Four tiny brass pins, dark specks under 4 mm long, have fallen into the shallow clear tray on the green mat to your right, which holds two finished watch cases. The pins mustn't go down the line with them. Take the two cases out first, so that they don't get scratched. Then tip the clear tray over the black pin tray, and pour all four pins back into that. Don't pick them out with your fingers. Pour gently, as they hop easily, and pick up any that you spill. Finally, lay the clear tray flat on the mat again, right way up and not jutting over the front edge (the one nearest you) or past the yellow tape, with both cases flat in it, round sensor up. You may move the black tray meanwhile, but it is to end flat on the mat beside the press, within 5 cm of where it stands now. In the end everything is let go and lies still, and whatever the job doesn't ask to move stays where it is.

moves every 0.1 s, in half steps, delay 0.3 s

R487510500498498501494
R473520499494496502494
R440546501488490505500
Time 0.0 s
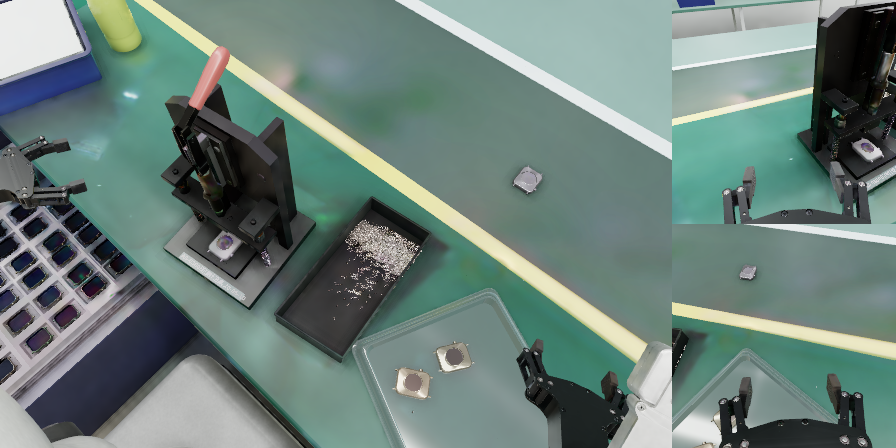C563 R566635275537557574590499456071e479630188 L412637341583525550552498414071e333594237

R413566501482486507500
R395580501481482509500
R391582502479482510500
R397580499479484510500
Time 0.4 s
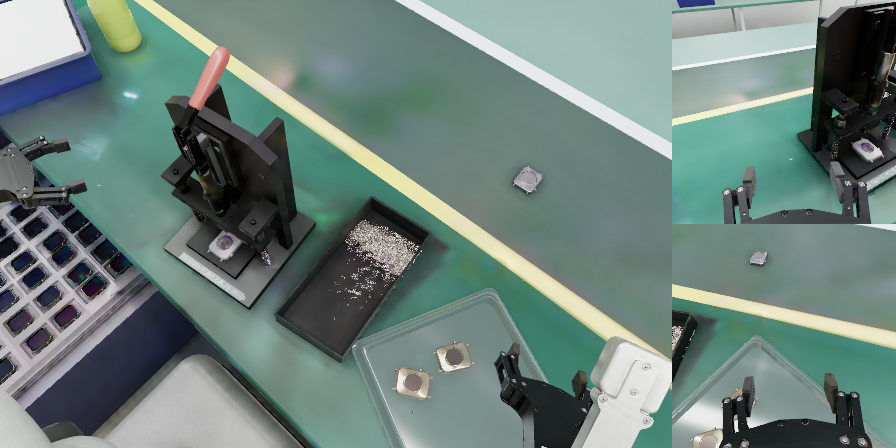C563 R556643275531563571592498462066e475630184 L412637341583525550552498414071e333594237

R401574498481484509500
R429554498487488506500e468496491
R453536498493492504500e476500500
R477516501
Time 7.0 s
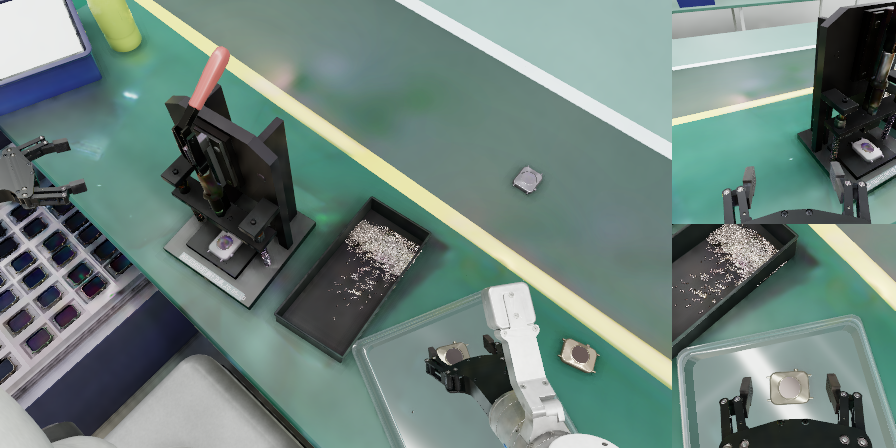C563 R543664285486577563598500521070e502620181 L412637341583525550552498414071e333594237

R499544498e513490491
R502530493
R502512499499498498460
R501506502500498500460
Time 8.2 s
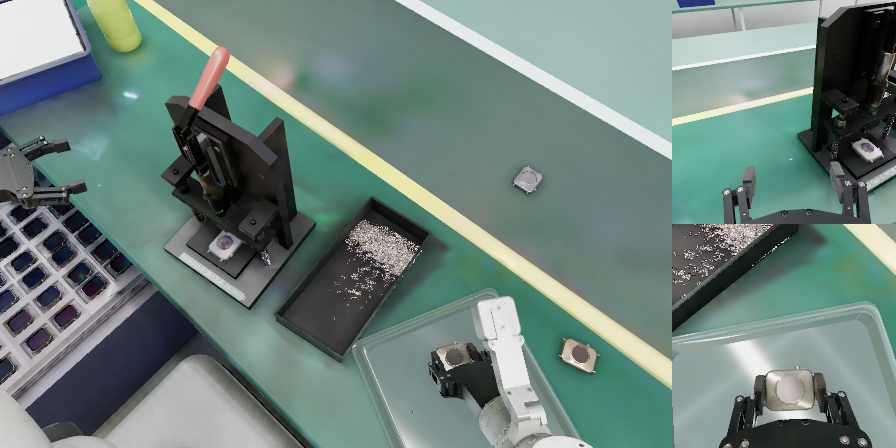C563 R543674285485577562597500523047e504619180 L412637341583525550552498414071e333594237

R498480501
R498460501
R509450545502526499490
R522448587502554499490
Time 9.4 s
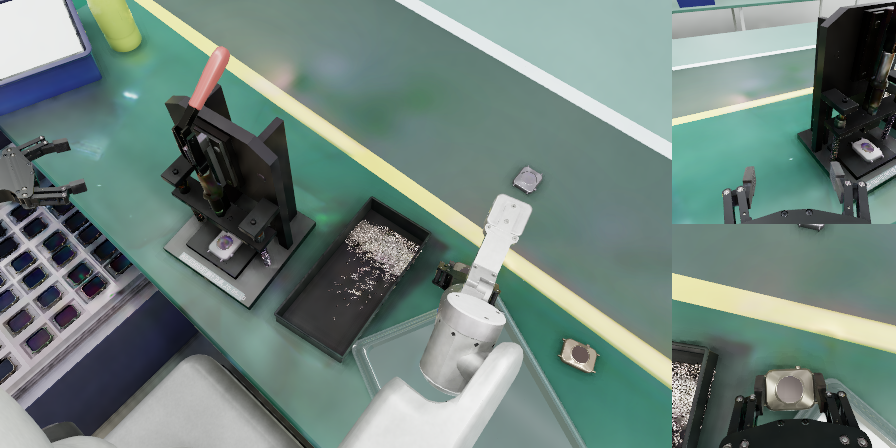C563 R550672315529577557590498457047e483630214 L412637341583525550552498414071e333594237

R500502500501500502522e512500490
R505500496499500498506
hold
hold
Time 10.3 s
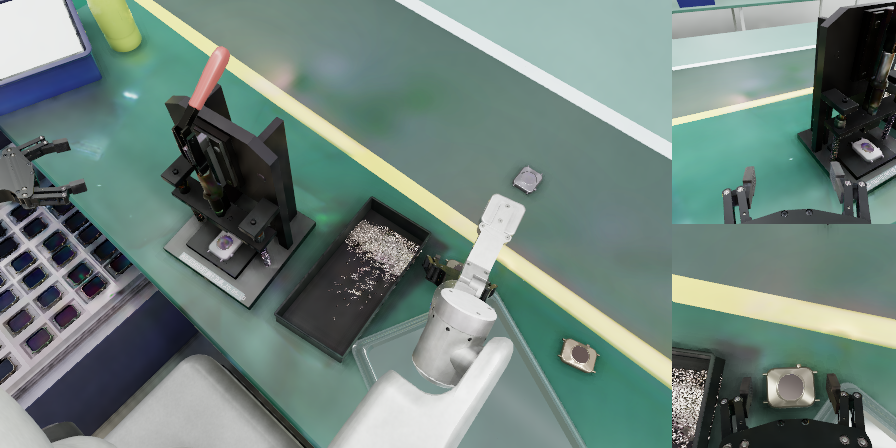C563 R549673316528577557590501456070e482630216 L412637341583525550552498414071e333594237

R491480474502530499500
R493478474500528497464e439502515 Le500500500
R477496501504506505464e480502499 Le500500500
R499504496500500500476e511502488 Le500500500
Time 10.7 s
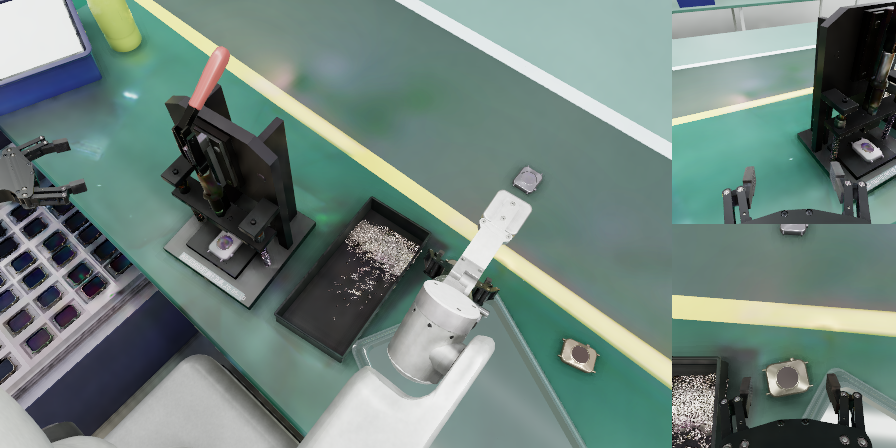C563 R550666312540575552580498440070e475631217 L412637341583525550552498414071e333594237

R500500497500500500494e512502487 Le500500500
Re514502488 Le500500500
Re512502490 Le500500500
Re514502488 Le500500500
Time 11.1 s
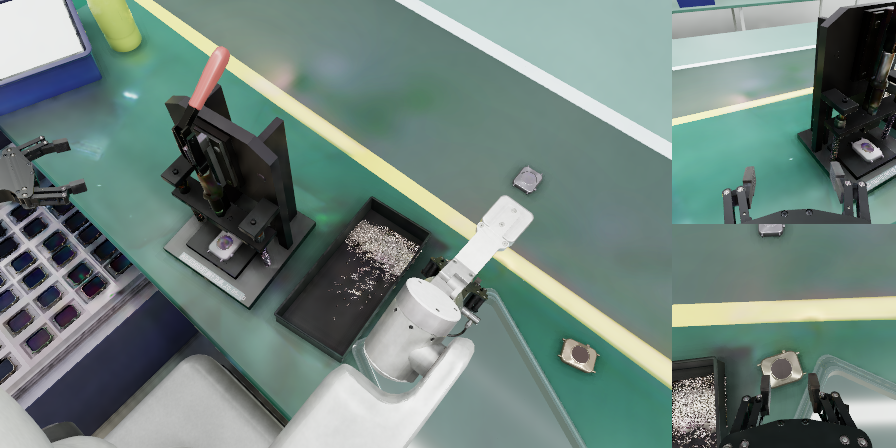C563 R548664311543575550576500435036e470631218 L412637341583525550552498414071e333594237

Re516502488 Le500500500
Re518500487 Le500500500
Re518500487 Le500500500
Re518500487 Le500500500
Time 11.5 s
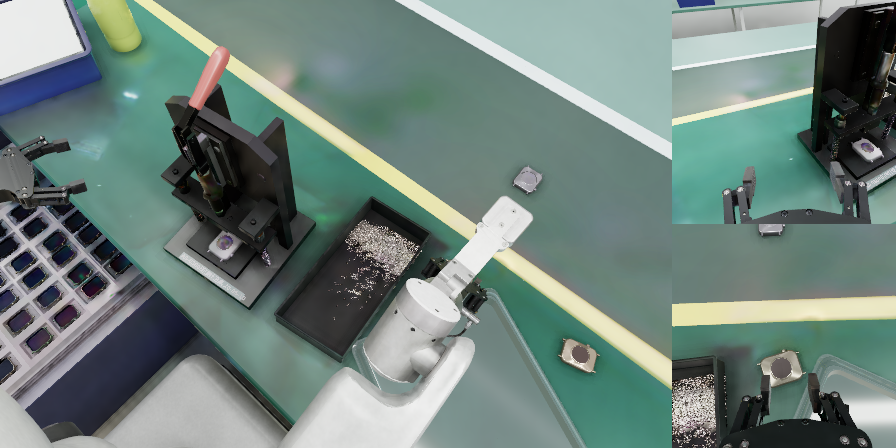C563 R548664311543575550576500435036e472631216 L412637341583525550552498414071e333594237

R492500472503534497500
R492500472503534497500e436500515 Le500500500
R467512499502510509500e482500497 Le500500500
R496504498e518502487 Le500500500
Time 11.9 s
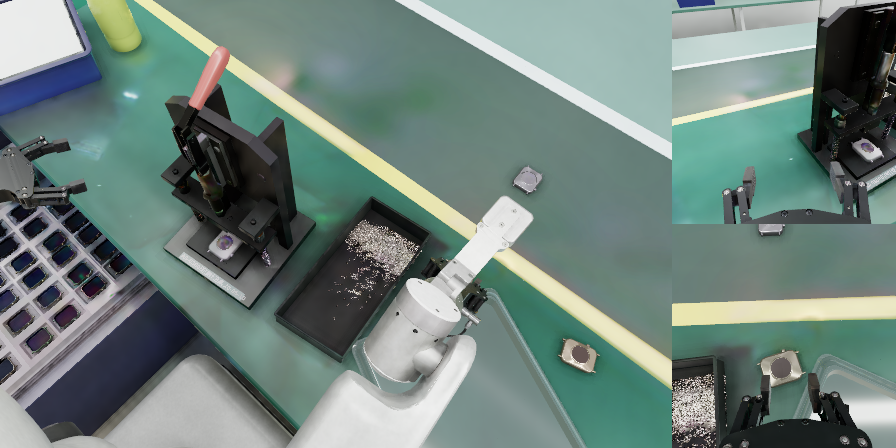C563 R549663309548574547572498431036e473631215 L412637341583525550552498414071e333594237

Re519502486 Le500500500
Re519502486 Le500500500
Re518502484 Le500500500
Re519502486 Le500500500
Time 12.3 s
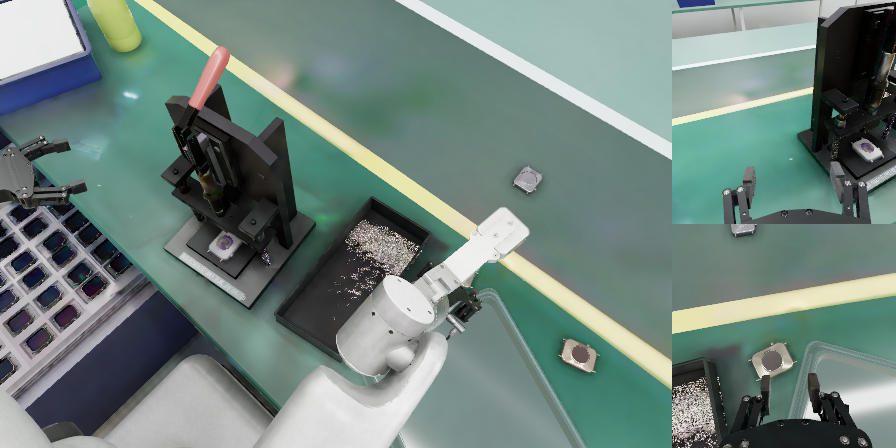C563 R547664308551574543565500424036e467631216 L412637341583525550552498414071e333594237

Re519502486 Le500500500
Re521502485 Le500500500
R491500471503534497500
R491500471503534497500e454500508 Le500500500
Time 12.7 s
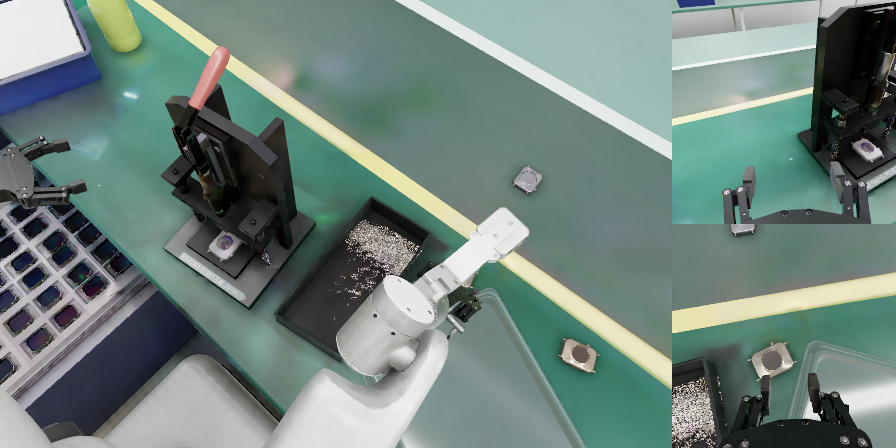C563 R547664308551574543565500424036e469632214 L412637341583525550552498414071e333594237

R470512499504508507500e492500494 Le500500500
R496504498e522502486 Le500500500
Re524502488 Le500500500
R494500481500522500500
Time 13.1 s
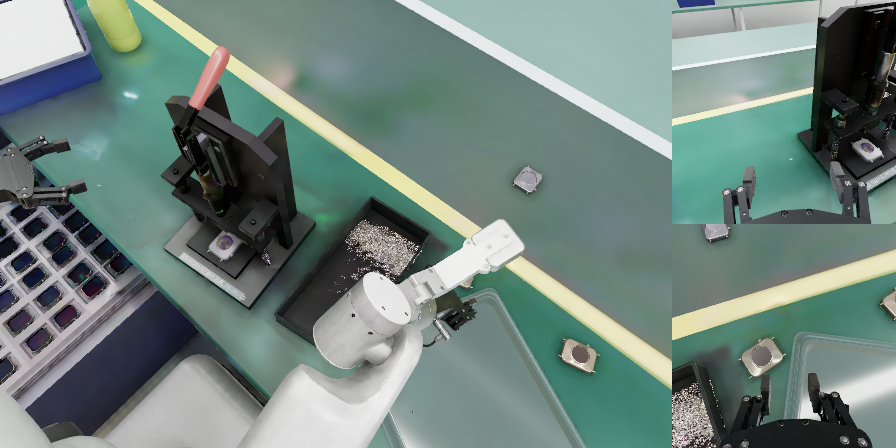C563 R546663304558573536553500415036e464631215 L412637341583525550552498414071e333594237

R493500482500522500500e492500499 Le500500500
R482508500501504504500e514502488 Le500500500
R493506480499520498500
R493502480502522499500
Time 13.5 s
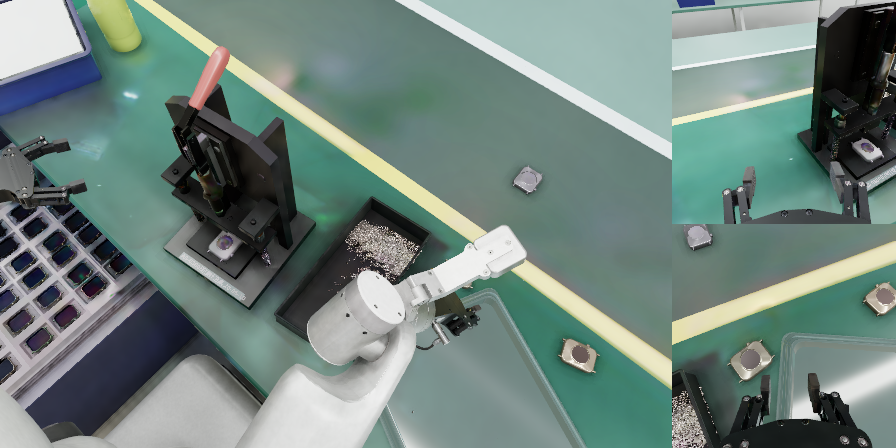C563 R546663302562572532546500411036e464632215 L412637341583525550552498414071e333594237

R482510500502506506500e500500494
R493508498e513502491
R497504497
R496504498
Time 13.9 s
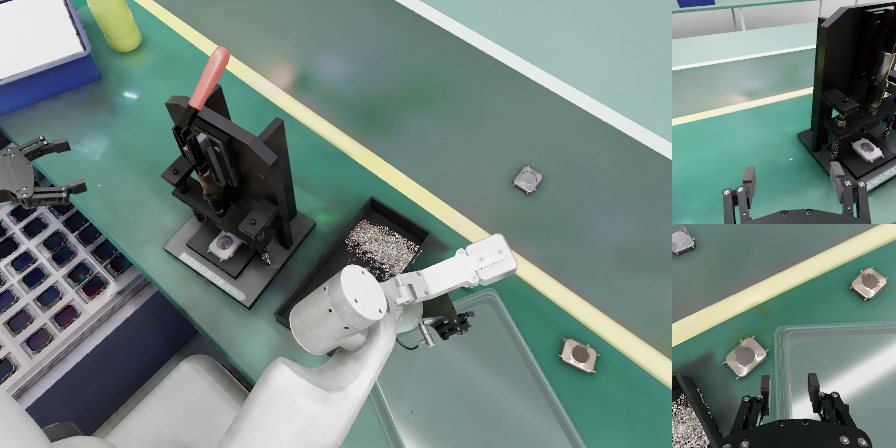C563 R545663300565571526537500407036e462631215 L412637341583525550552498414071e333594237

R496504498
R497502497
R499502498
hold
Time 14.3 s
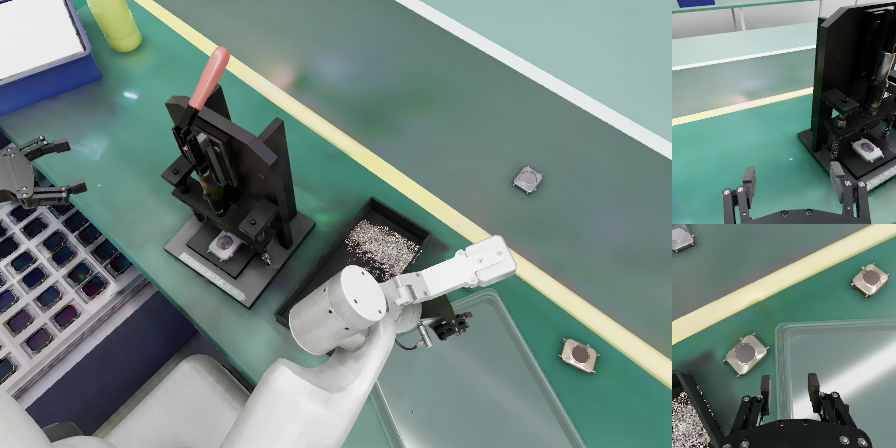C563 R544663300565572526537500407036e463632214 L412637341583525550552498414071e333594237

hold
hold
hold
R500512500
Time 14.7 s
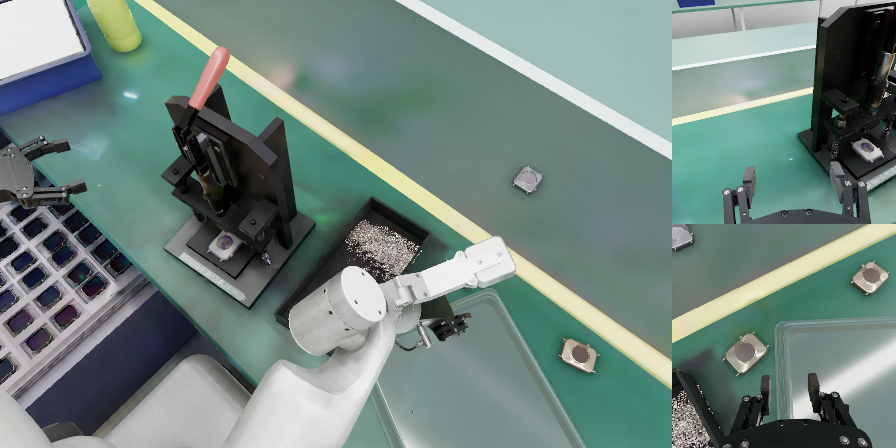C563 R544664300564572526537501407036e464632214 L412637341583525550552498414071e333594237

R498526501
R498544501e530504477
R499556498e538504470
R506540495
R502524499
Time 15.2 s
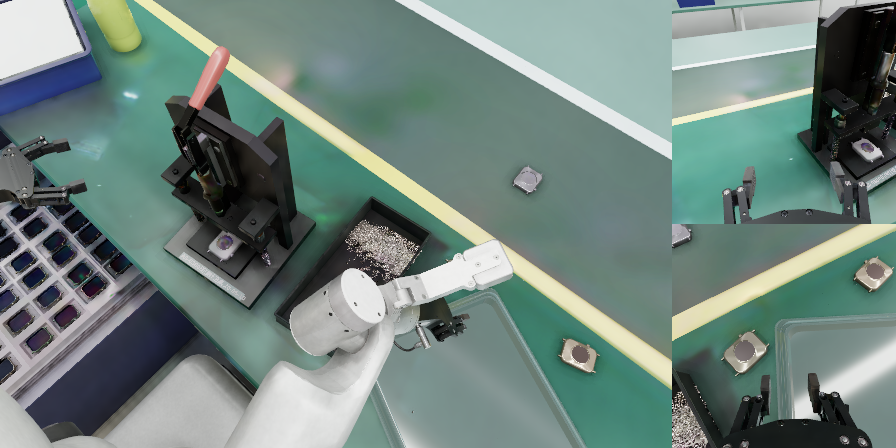C563 R544667301564572526536502407036e465632213 L412637341583525550552498414071e333594237

R500510503500498500465
R500504500499498498465e528500486
R500502500500500500479e526500488
R506498498499500498495
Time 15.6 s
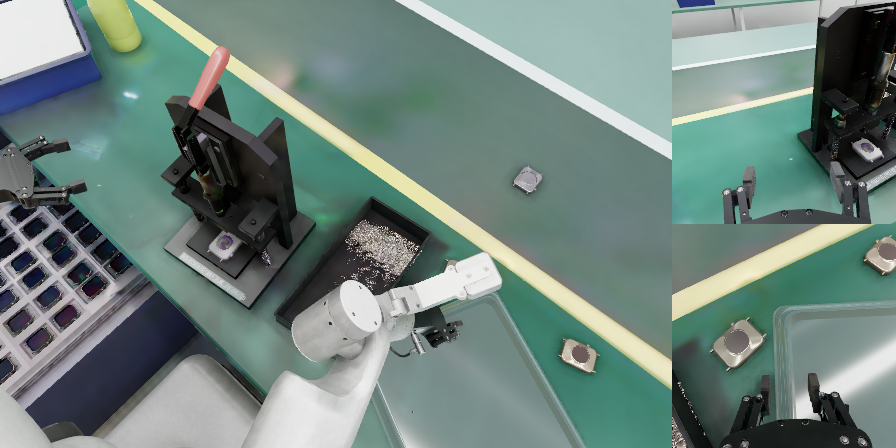C563 R544675300564572526537501407029e469632210 L412637341583525550552498414071e333594237

R503498500500500500495
R501498502500500500495
hold
hold
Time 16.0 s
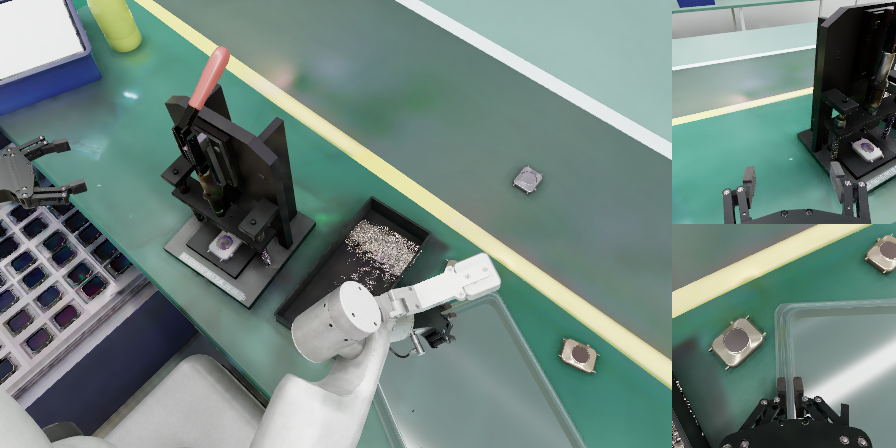C563 R544675300564572526537500407007e472632208 L412637341583525550552498414071e333594237

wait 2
R506476500507500502495
R513450500515500505495
R526422493525500508495
R532406491530500511495e516500476
R542402485530502511495e523498480
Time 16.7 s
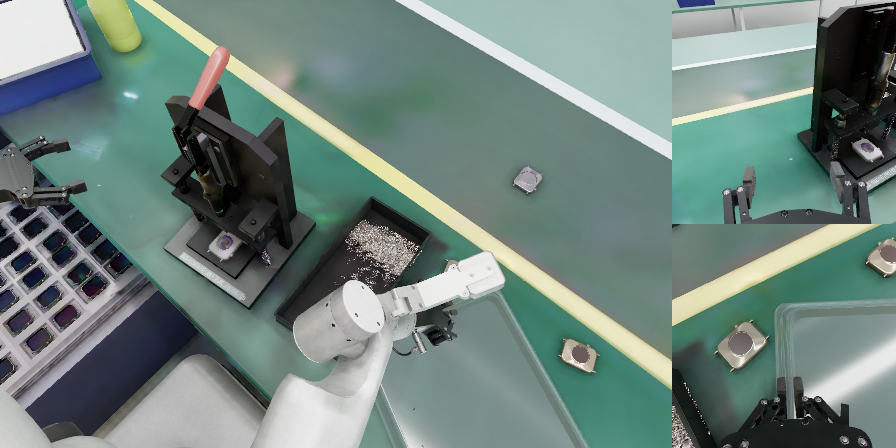C563 R545670301562572530537506407007e473632207 L412637341583525550552498414071e333594237

R551406480528502508495
R556408476529502509495
R557408474530500511495
R550420473526502506495
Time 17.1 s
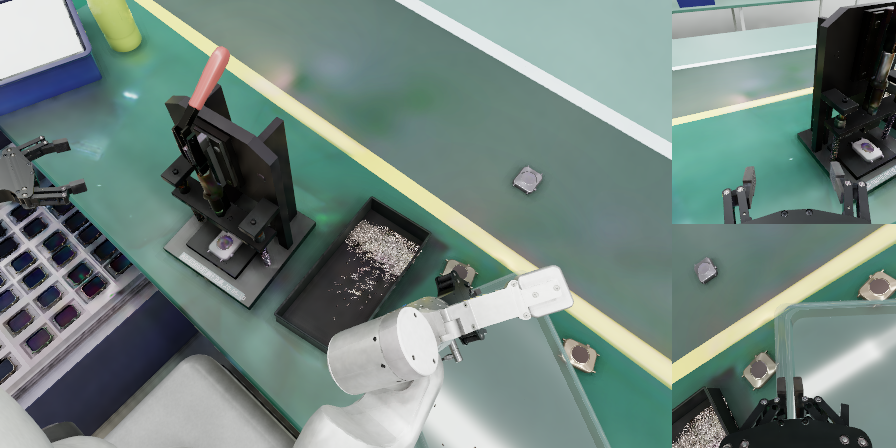C563 R550654299556570544536527411007e475632205 L412637341583525550552498414071e333594237

R542432475522502504495e534494481
R523456480515500505495e533494471
R520468477508502501495
R508480488507502502495
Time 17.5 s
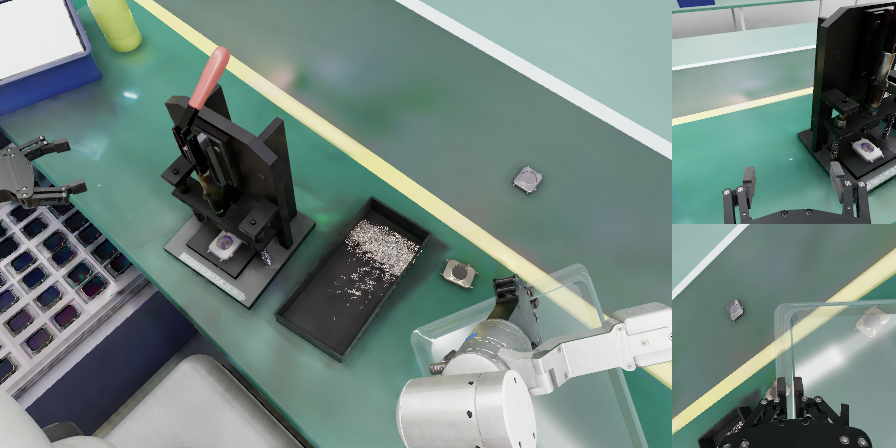C563 R560637295551564557533547418007e478632204 L412637341583525550552498414071e333594237

R505488490
R502492493503500500495e514496480
R502490496e514496477
R502494493503500500495
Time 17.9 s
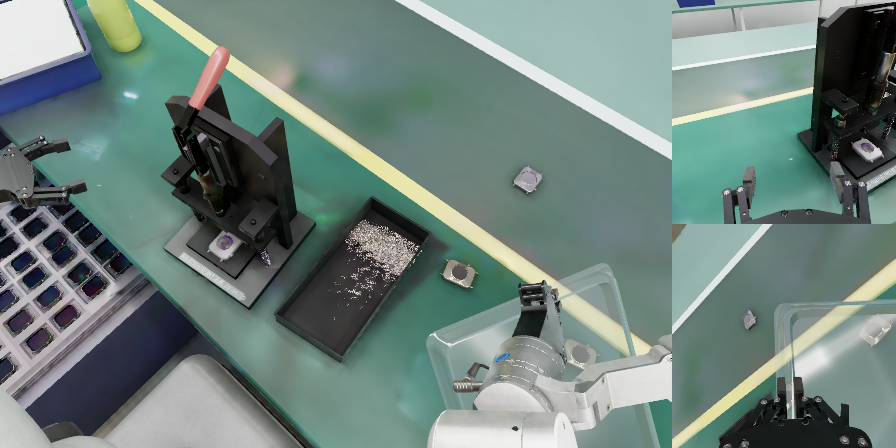C563 R563631292550561561531553421007e482631201 L412637341583525550552498414071e333594237

R500494497
R503496495
R502494496503500500495
R502494496
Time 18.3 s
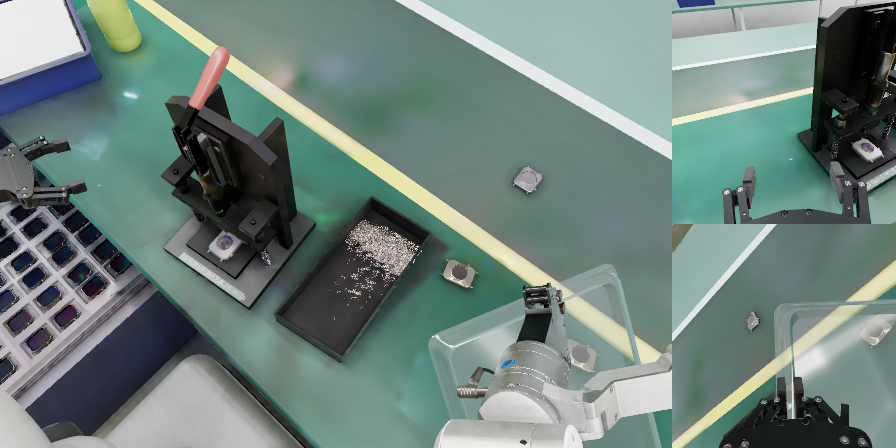C563 R563630291550560563531555423007e484631199 L412637341583525550552498414071e333594237

R500496494
R500494494501500502495
R502494496e508498488
R503494497503500500495e510496487
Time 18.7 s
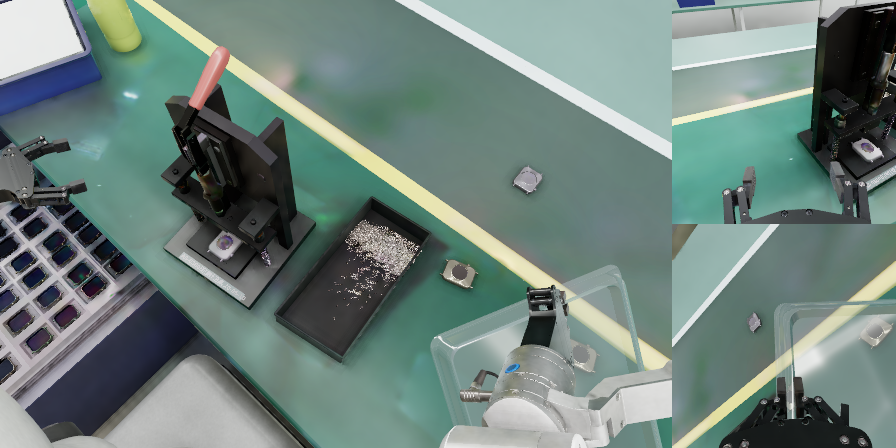C563 R563628290549559564531557423007e484631198 L412637341583525550552498414071e333594237

R502494496
R502496496
R503494495503500500495
R503494495
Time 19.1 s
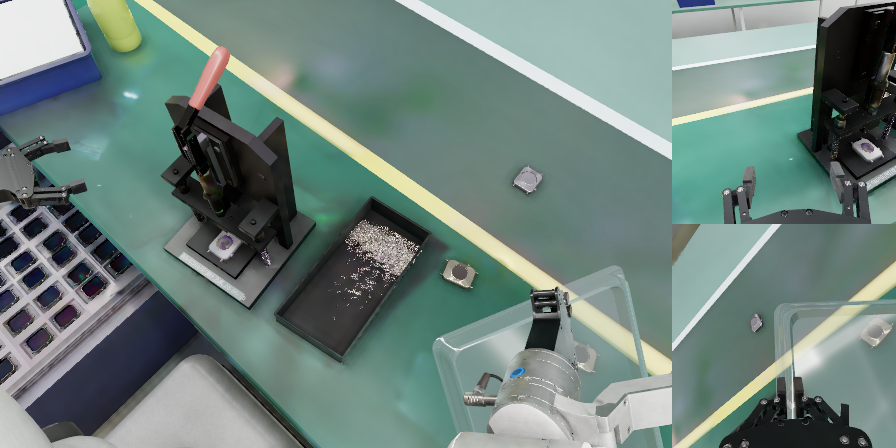C563 R563628290549559564530558424007e485630197 L412637341583525550552498414071e333594237

R500494494503500500495
R500494494
R502496496501500502495
R502496496503500503495
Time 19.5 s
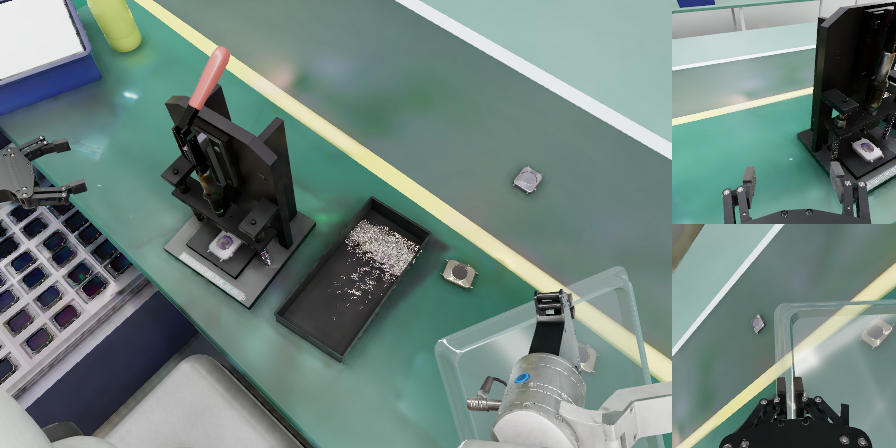C563 R564627289549558565530559425007e485630197 L412637341583525550552498414071e333594237

R503494495
R503494495503500500495e505498488
R502492496e507496486
R502494493
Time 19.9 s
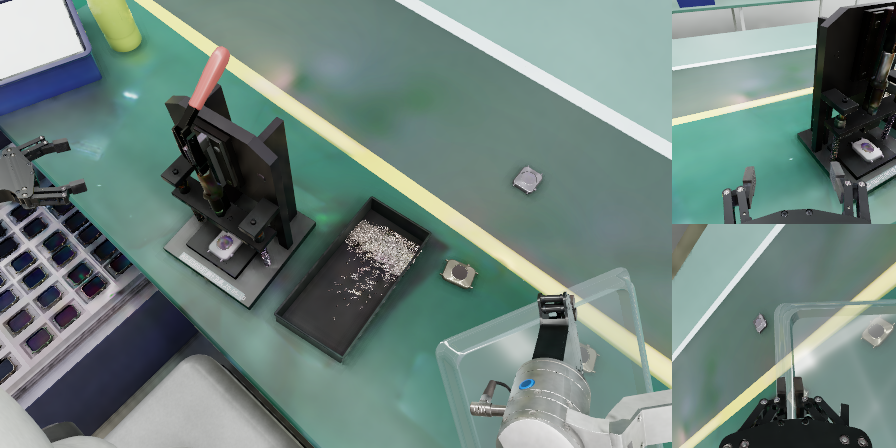C563 R564626288548558566529561426007e485630196 L412637341583525550552498414071e333594237

R502494496503500500495
R503494495
R502496496
R502494496503500500495
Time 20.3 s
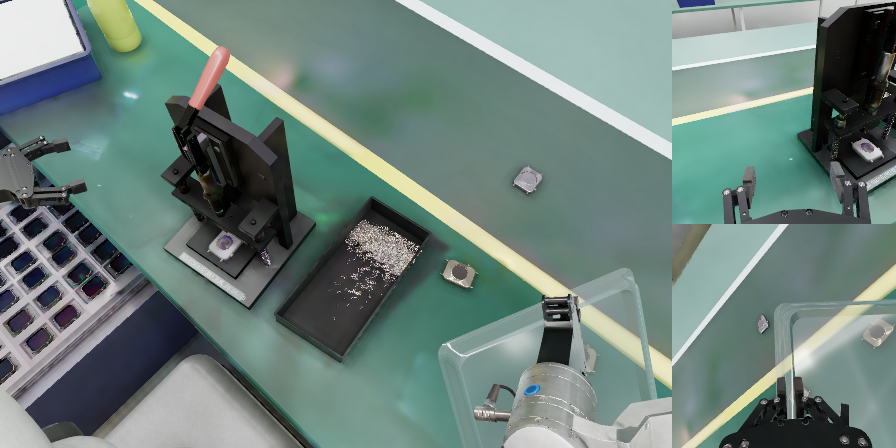C563 R564625288547557567529562427007e486630195 L412637341583525550552498414071e333594237

R500494494
R500496494
R502496496501500502495
R503496495
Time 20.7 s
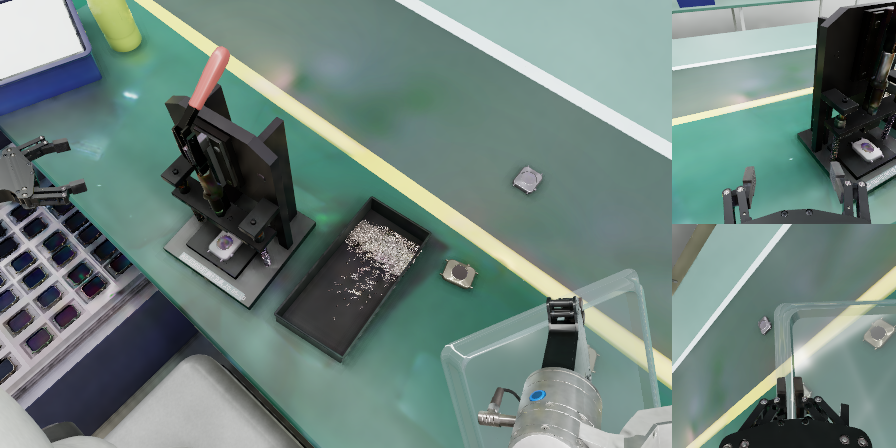C563 R565623287547556568529563428007e486630195 L412637341583525550552498414071e333594237

R503494495503500500495e505496488
R502496496e505498488
hold
hold
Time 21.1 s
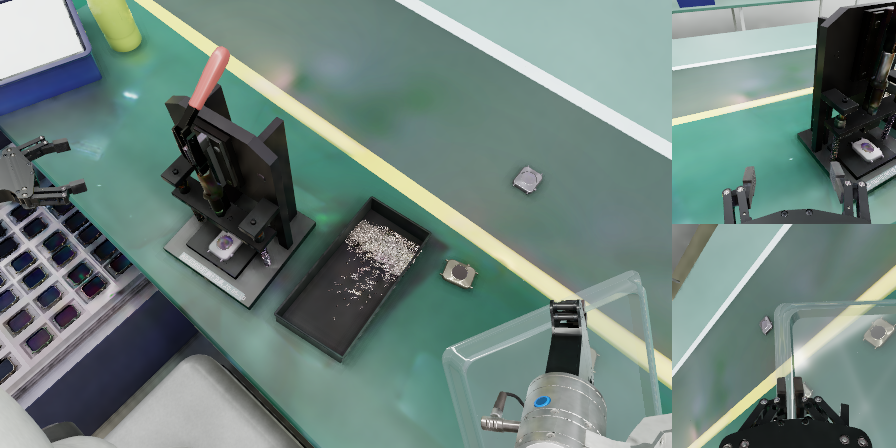C563 R565622286546555569528565429007e486630194 L412637341583525550552498414071e333594237

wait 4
R491484511505500503495
R482468518510498505495
R469442535519496507495
R458424544526496509495
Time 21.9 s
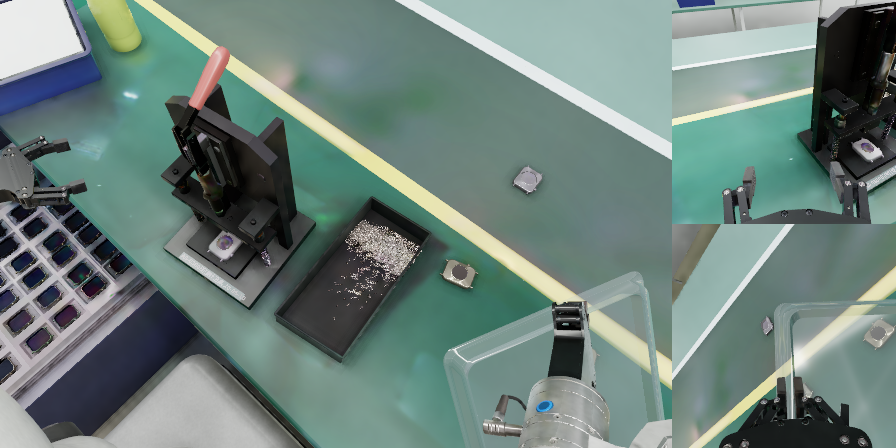C563 R564622286546555570528565430007e486630194 L412637341583525550552498414071e333594237

R452416549530496511495
R449418552533494514495
R443420557534492515495e503500519
R439424561536492517495e503500510
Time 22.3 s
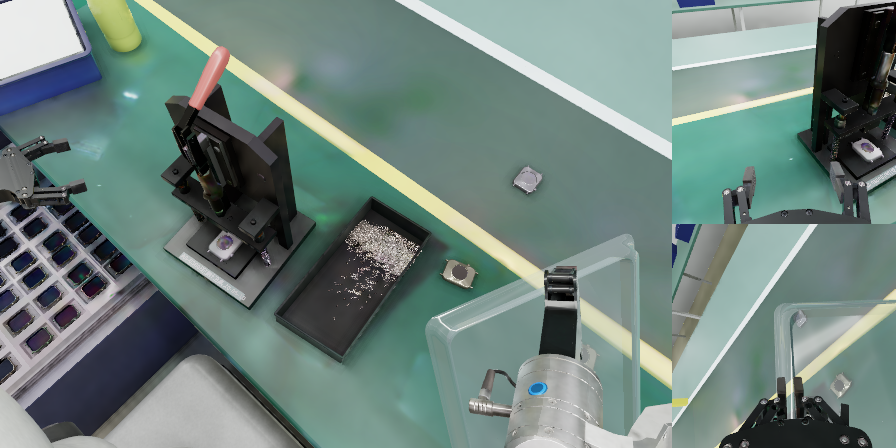C563 R556608294541545580524579443007e485630199 L412637341583525550552498414071e333594237

R434432562537488516495
R430434566541486517495
R442450552541486520495e473506502
R453466538540488521495e480504480
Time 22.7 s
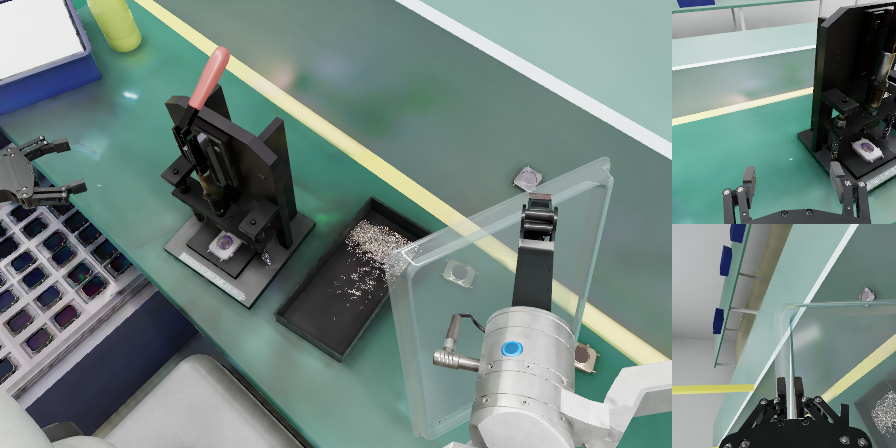C563 R544592306531526592517593468007e483631204 L412637341583525550552498414071e333594237

R472496516532490522495
R478508505531488521495
R492520497530492522495e475502456
R496528493530492522495e484500448
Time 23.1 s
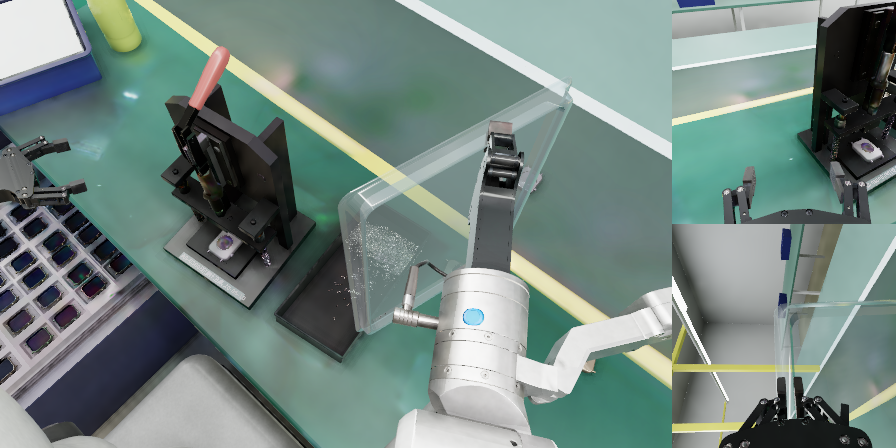C563 R535583314521503598506600496007e478632204 L412637341583525550552498414071e333594237

R506542482524492519495
R516542470521494519495
R532540454520498517495e492494457
R537542447520500517495e498492452
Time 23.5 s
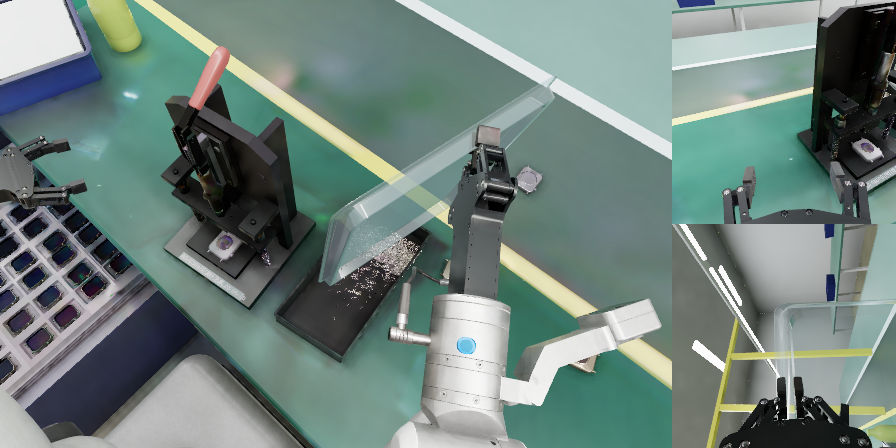C563 R533584313515482597491598520007e473632197 L412637341583525550552498414071e333594237

R534548447516500515495
R531546450515498514495
R529542454515498514495
R529542457515500514495
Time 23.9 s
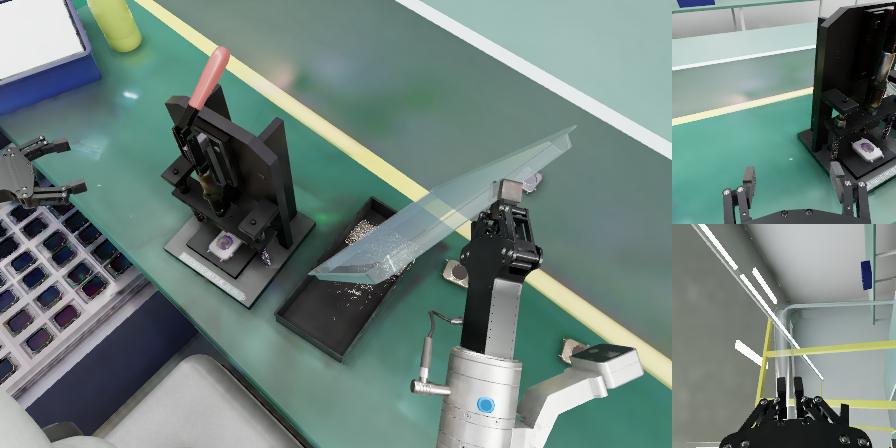C563 R539591304517467593479591536007e470631189 L412637341583525550552498414071e333594237

R529542457517500514495
R533544458519500516495
R534548460519500516495e513498491
R534548460519500516495e523496490
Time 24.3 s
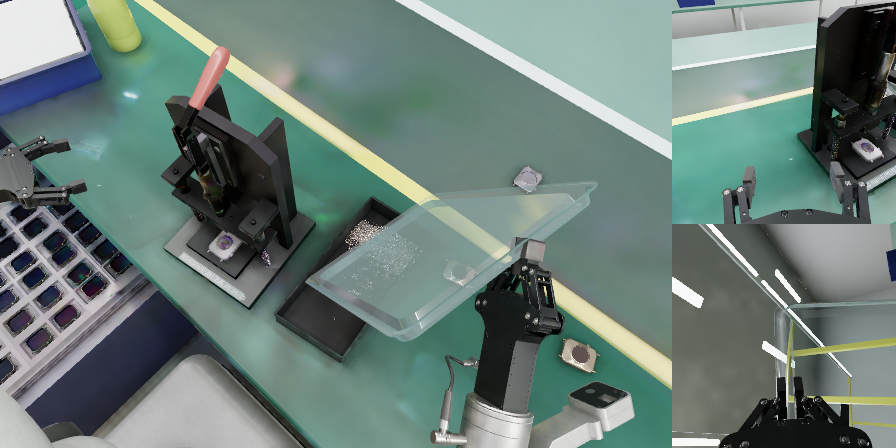C563 R545598294519458588470583547007e469631186 L412637341583525550552498414071e333594237

R528552465517498514495
R526550469519498516495
R525544473517498514495
R522538476515498511495e531496497
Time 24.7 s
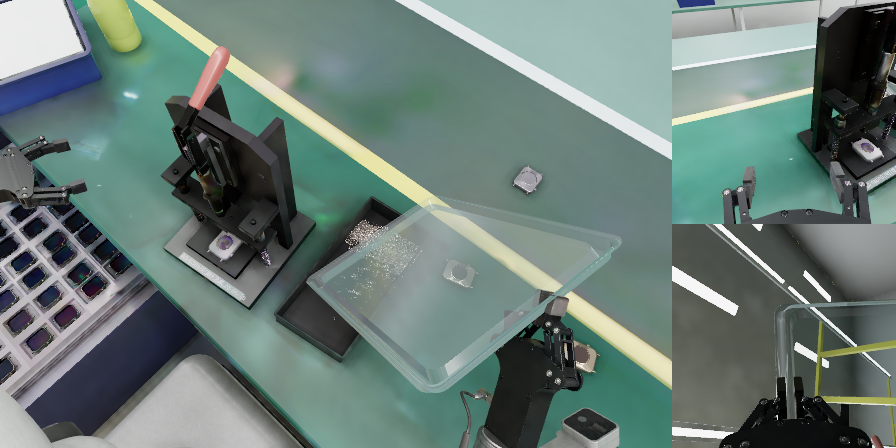C563 R552608284525447581462572558007e471630185 L412637341583525550552498414071e333594237

R517526486511500506495e532494488
R505522496504498505495
R500510500
hold
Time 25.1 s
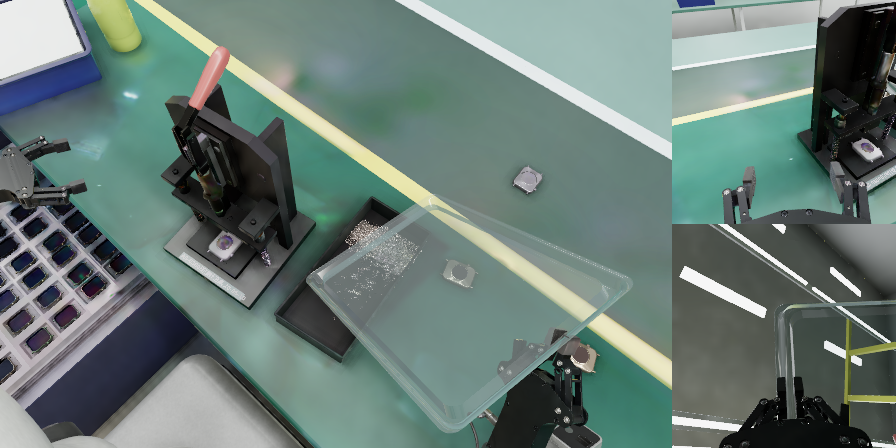C563 R557616278530440574455560566007e475630187 L412637341583525550552498414071e333594237

hold
hold
hold
hold
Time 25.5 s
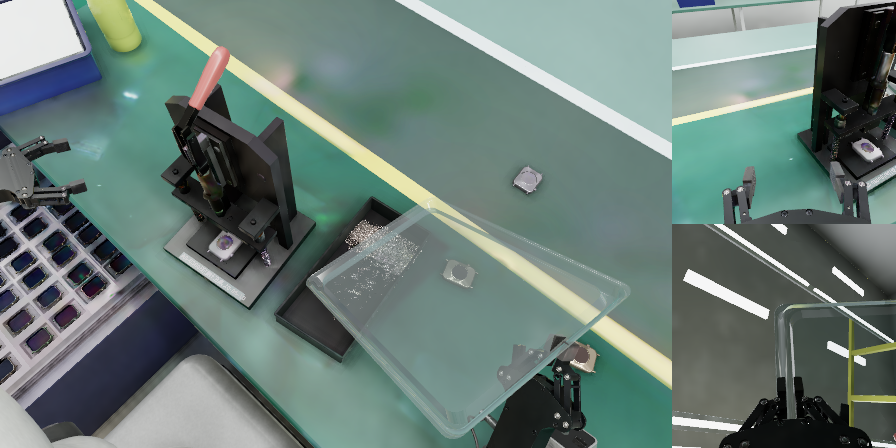C563 R557618278530440574454559567007e476630185 L412637341583525550552498414071e333594237

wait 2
R494480508493500495495
R489460515487502490495
R475428529473502481495
R466406543462504475495e506478437
R455392558457504468495e515478450
R448394571452502465495
R450406577452502465495
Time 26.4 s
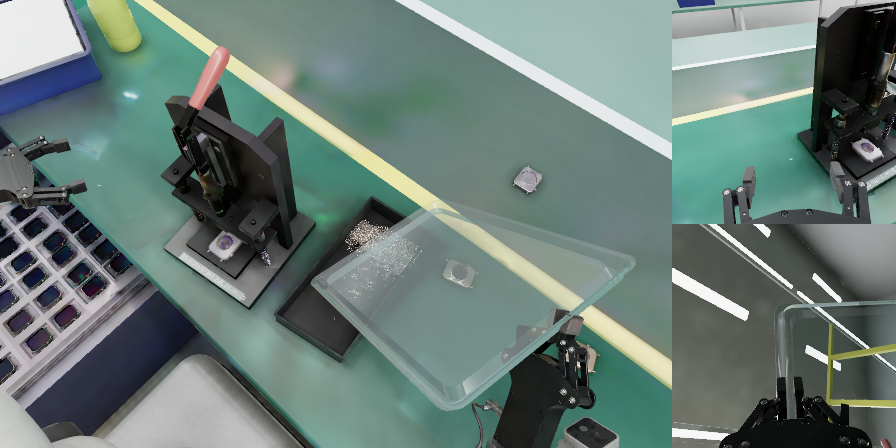C563 R555607283527449582461572558007e477628180 L412637341583525550552498414071e333594237

R453420583453500464495e556500531
R460446576454496465495e566500549
R475456563458496467495
R484484546456492464495
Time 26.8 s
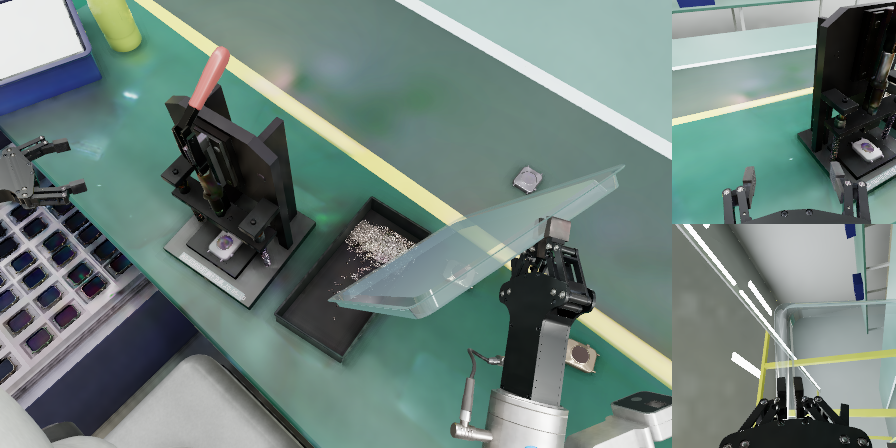C563 R546590299520477595482595526007e484624174 L412637341583525550552498414071e333594237

R486502533453488461495
R488532513451486458495e571464518
R486550502452484457495e553468512
R479572494455488460495
